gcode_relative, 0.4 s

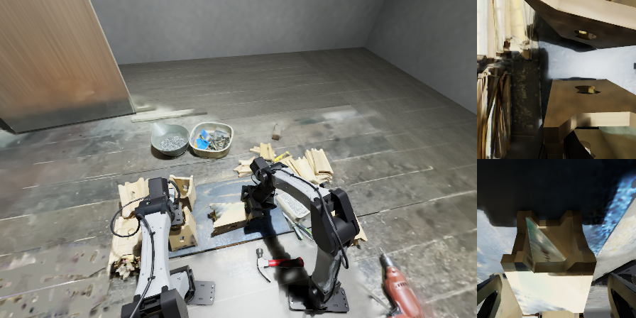R 281 24 109, -15 45 -88, -96 -29 1, 94. L 204 311 148, 31 17 -94, 27 -96 -8, 12. Camera -121 55 862, 67 1 -75, 4 -100 2

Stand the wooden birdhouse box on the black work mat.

T1 G91 G1 X-1.9 Y6.7 Z-29.0 A0.0 B0.2 C-0.3 S95.6
T2 G91 G1 X-3.9 Y-1.8 Z1.1 A-0.1 B0.6 C-0.4 S51.9
